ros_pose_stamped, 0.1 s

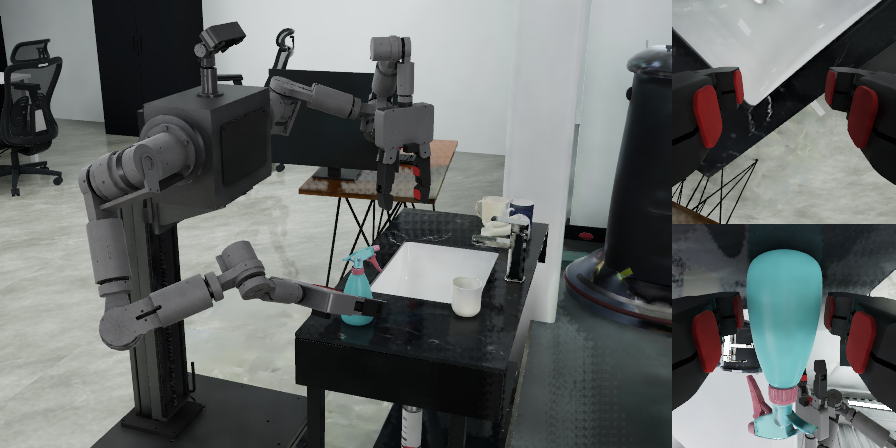R 400 -20 44, 21 87 -44, -97 23 0, 106. L 389 433 169, 1 -1 -100, -68 -73 0, 106. Camera 936 -1682 891, -32 88 -34, 94 34 0
right_pose: {position: {x: 0.4004, y: -0.0200, z: 0.0437}, orientation: {x: -0.525, y: 0.665, z: 0.328, w: 0.418}}
right_gripper: {position: 0.1060}
left_pose: {position: {x: 0.3889, y: 0.4331, z: 0.1688}, orientation: {x: 0.930, y: -0.367, z: 0.006, w: 0.000}}
left_gripper: {position: 0.1060}

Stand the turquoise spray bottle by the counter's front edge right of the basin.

right_pose: {position: {x: 0.3988, y: -0.0308, z: 0.0484}, orientation: {x: -0.526, y: 0.665, z: 0.327, w: 0.418}}
right_gripper: {position: 0.1059}
left_pose: {position: {x: 0.3861, y: 0.4323, z: 0.1678}, orientation: {x: 0.930, y: -0.367, z: 0.006, w: 0.001}}
